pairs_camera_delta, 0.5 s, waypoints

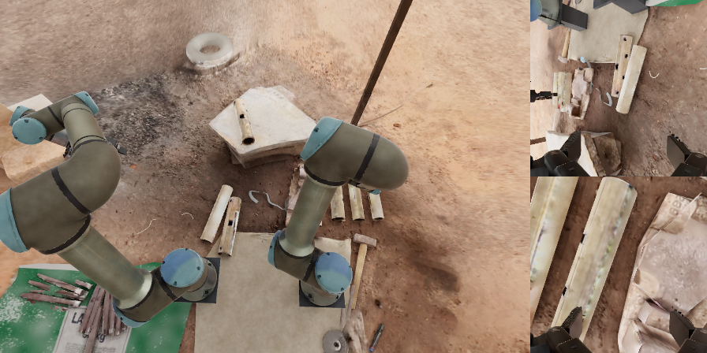R 295 14 1306, -2 48 88, -95 25 -16, 87. L -541 -69 1044, 70 38 61, -71 39 58, 87. Camera 1287, 1 -50 -87

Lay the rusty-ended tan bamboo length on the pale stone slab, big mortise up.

R: position x=-150 y=+47 z=-39 rotation rx=+1.2 ry=-23.4 rz=-40.8 grip=+1 | L: position x=+0 y=+0 z=+0 rotation rx=+0.0 ry=-0.1 rz=+0.0 grip=+1
